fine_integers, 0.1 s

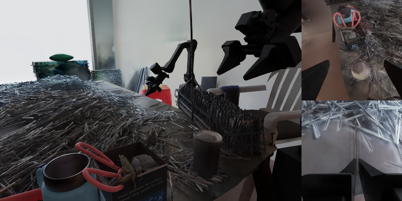R 366 -401 36, 69 9 -72, 12 -99 -1, 1. L 351 446 283, 75 2 -66, 2 -100 0, 86. Camera 641 804 332, -24 -93 -27, -97 25 0
36632,-40150,3555,-28653,-1690,-11501,89,35061,44612,28281,-28531,-302,-12908,8600

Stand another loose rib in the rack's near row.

36643,-40196,7406,-28654,-1632,-11563,0,35057,44606,28291,-28526,-313,-12916,8600
